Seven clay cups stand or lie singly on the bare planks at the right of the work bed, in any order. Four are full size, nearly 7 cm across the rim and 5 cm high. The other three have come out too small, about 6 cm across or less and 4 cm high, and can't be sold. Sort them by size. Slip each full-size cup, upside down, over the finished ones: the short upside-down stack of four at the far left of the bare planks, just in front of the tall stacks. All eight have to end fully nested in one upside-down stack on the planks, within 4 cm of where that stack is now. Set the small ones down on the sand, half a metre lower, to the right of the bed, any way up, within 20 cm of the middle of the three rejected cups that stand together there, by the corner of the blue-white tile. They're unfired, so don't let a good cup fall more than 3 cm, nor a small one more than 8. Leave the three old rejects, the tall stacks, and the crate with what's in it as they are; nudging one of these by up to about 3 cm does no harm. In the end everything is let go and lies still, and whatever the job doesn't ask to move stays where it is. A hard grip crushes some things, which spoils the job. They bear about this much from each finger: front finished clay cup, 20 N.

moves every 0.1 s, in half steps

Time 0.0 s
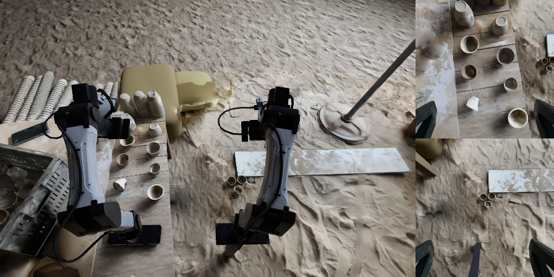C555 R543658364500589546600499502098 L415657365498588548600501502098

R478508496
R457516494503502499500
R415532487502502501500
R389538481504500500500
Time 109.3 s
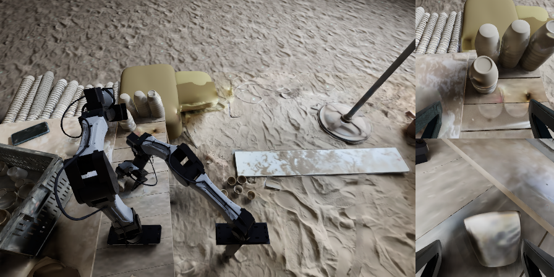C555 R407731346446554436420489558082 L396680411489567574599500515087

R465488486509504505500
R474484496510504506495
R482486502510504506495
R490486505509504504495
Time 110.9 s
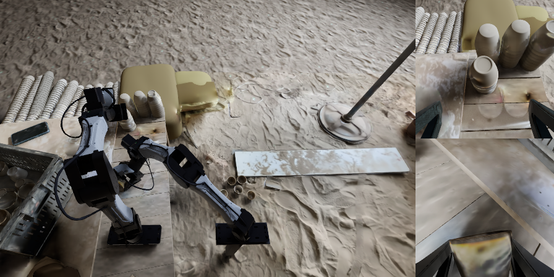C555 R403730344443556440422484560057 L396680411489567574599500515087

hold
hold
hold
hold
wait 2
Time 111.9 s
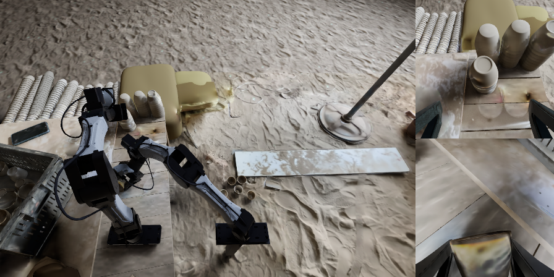C555 R403729344443556440421484560056 L396680411489567574599500515087

R500504500500500500495
R500504500500500500495
R500504500500500500495
R500504500500500500495
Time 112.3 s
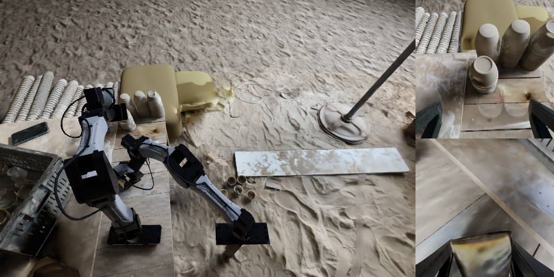C555 R403729344443556440421484560056 L396680411489567574599500515087

R500504500500500500508
R500504500
R500504500
R500504500
R500504500
R500504500
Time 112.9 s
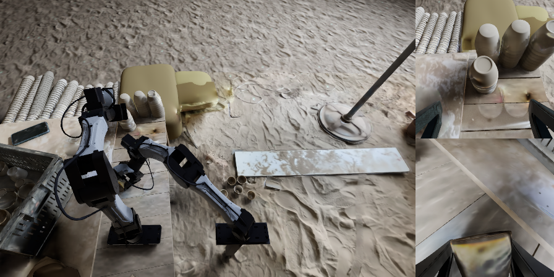C555 R403729344443556440421484560056 L396680411489567574599500515087

R501504498
R501504498
R501504498
R503504499
R503504499
R503504499
R503504499
R503504499
R503504499
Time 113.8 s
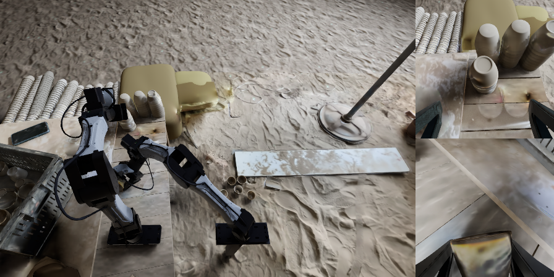C555 R403729344443556440421484560056 L396680411489567574599500515087

R503504499
R503504499
R503504499
R502504501
R502504501
R502504501
R502504501
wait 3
R505484498499500497500
R508464497498500495500
R509446504
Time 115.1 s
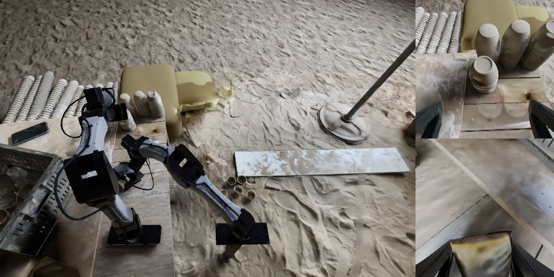C555 R404729343444556439421487560056 L396680411489567574599500515087

R506428511502502501500
R524422520507504503500
R548424525512506502500
R591412531515510499500
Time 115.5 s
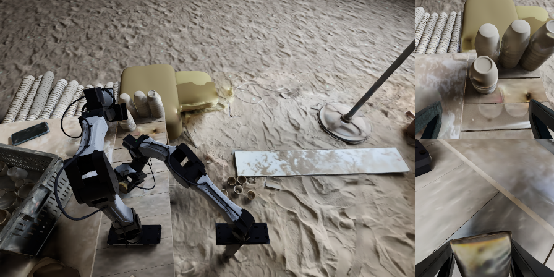C555 R410728342449560438421496561056 L396680411489567574599500515087

R619398548520514499500
R641402556524516499500
R647416558525516497500
R652450550524514492500
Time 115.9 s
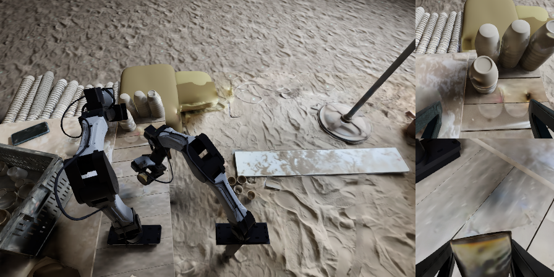C555 R430719348448566446427499568056 L396680411489567574599500515087

R654476546525514490500
R652504545526514488500
R649520548526514488500
R640536554528512489500
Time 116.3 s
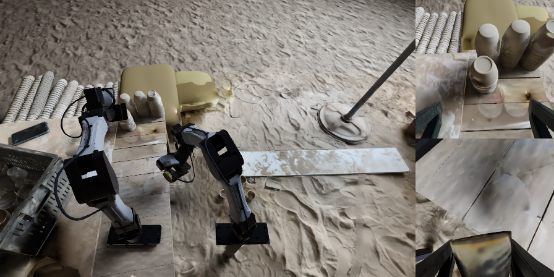C555 R460723353453576455436505576056 L396680411489567574599500515087

R634546558530512488500
R630558558533512487500
R626564561533512487500
R623570564533512487500
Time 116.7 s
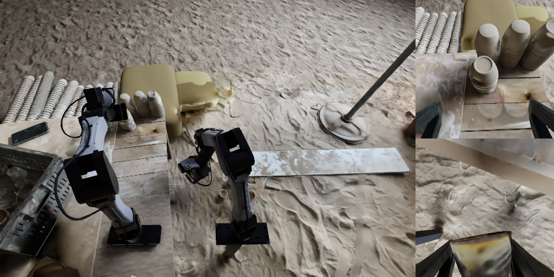C555 R483736357458583463445509583056 L396680411489567574599500515087

R622578568534512485500
R621590566532510482500
R621604559527510480500
R620612557525512480500
